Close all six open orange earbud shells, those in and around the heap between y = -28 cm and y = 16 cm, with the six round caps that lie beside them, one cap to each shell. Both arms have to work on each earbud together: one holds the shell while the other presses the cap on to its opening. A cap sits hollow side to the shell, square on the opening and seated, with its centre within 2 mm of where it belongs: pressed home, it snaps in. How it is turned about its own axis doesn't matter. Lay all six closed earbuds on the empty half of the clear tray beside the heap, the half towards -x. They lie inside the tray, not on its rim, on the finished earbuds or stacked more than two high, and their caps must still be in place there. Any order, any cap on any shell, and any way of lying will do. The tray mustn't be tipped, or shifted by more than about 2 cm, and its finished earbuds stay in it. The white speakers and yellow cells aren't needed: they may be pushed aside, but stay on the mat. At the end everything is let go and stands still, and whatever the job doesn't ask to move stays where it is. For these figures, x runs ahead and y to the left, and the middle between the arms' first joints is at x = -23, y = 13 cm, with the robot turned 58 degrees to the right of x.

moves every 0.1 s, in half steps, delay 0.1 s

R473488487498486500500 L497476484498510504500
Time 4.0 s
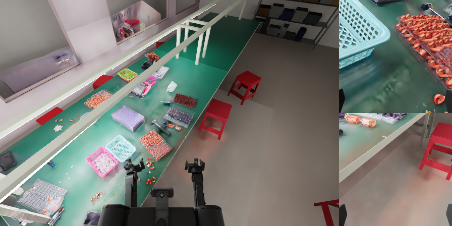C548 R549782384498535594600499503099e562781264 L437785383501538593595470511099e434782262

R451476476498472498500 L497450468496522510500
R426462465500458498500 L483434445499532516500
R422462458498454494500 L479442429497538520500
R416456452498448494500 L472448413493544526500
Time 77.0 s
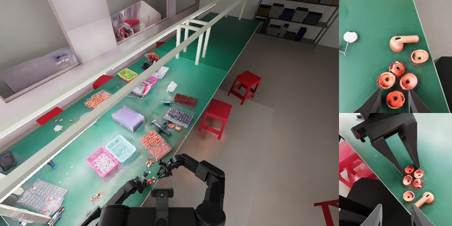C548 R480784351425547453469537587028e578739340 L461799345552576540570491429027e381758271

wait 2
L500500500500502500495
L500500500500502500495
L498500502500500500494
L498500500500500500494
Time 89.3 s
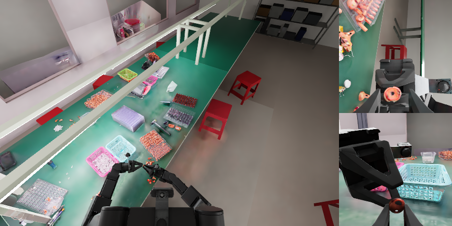C548 R453777368408480534534503594013e559774307 L450776369593527526530405492027e386762281

R531504485 L493512516518514543500
R531508485 L507512514522518547500
R531502487 L509514514524518553500
R531498487 L509510514525520555500
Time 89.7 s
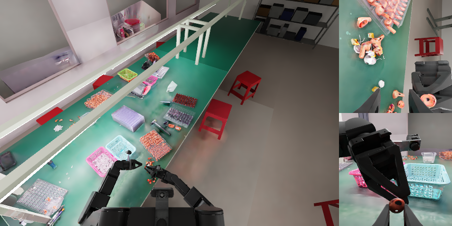C548 R456777365408481534534502594013e563774305 L449781372582553523557421478027e382757287

R533498486 L509508516527520555500
R529502487 L509506516527520555500
R526502489 L511510512525520555500
R524500491 L511508512522520549500
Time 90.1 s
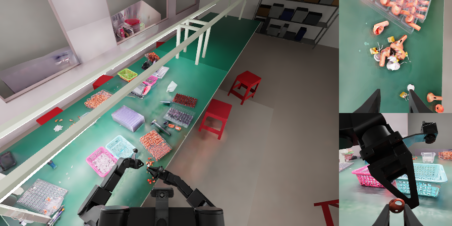C548 R461776363408481534534502594013e567774303 L450785375558577526579455458027e381753296

R526500491 L511506512520518545500
R520502493 L507508512518514539500
R514504495 L512506509516514533500
R508502498 L515512511511510520500
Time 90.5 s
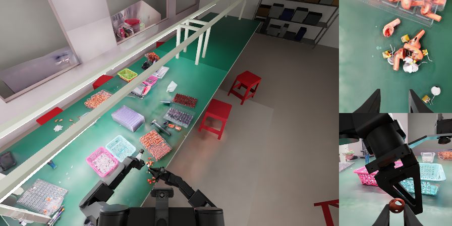C548 R463776362408481534534502594013e570774301 L450789377534589531583487446027e381751303

R508502500 L523514511504506504500
R508504500 L511516512
R508502500 L503518514
R508504498 L499514514
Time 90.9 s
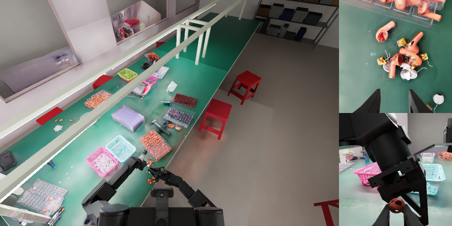C548 R463776362408481534534503594013e570774301 L453791377532589532582491443027e384752305

R506502498 L501512512
L499506512
L498502510
L498498510
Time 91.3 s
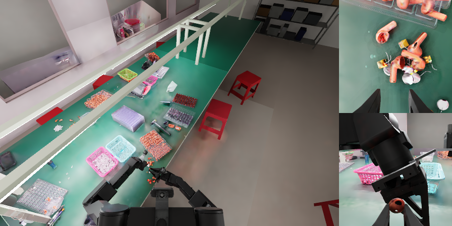C548 R464776361408481534534503594013e570774300 L454794378531589532582491444027e384752305

L498498508
L498498508
L500500506
hold
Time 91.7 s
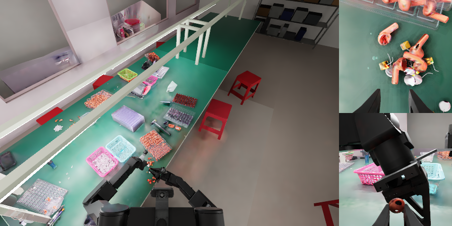C548 R464776361408481534534503594013e570774300 L453793379531589533582492443027e385752306

Le496492506
Le494492504
L494498498
L492500500
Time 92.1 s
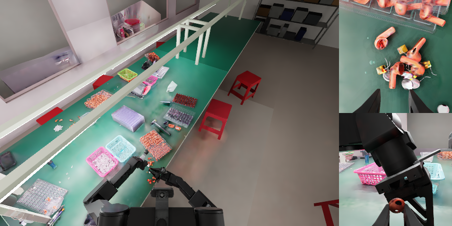C548 R464776361408481534534503594013e570774300 L455793379531589533581493442027e385752307

L494500500
L494500498
L494500498
hold
hold
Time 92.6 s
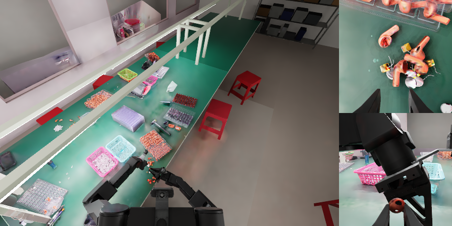C548 R464776361408481534534503594013e570774300 L453794379530589533582494443027e384751307

hold
hold
L506508502500504498495
L510516504502508496495
L506518504500506498491
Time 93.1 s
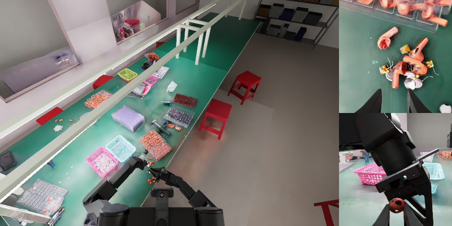C548 R464776361408481534534503594013e570774300 L454794380532588534581493441024e384751307

L504518504498500500494
L506516506
L508516506
L510518502
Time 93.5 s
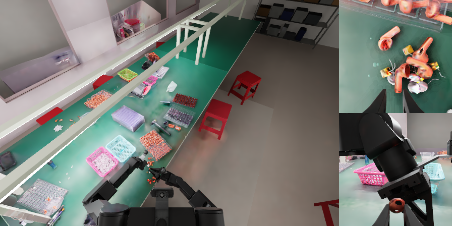C548 R464776361408481534534503594013e570774300 L454796380532588534581493441016e384751307

L514518497
L512516495
L510512496
L510510498
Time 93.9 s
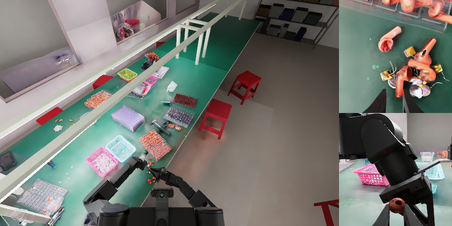C548 R464776361408481534534503594013e570774300 L454798381533588534581493441016e385752307

L510508498
L512508495
L512508495
L508506498
L502506498
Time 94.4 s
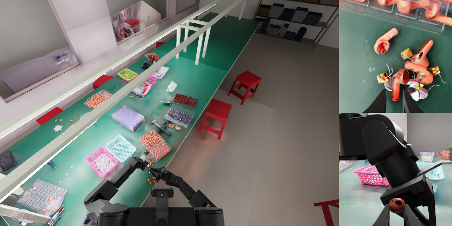C548 R464776361408481534534503594013e570774300 L455798381533588534580492441016e386752307

L500504498
hold
hold
L502502498500502500495
L502502498500502500495
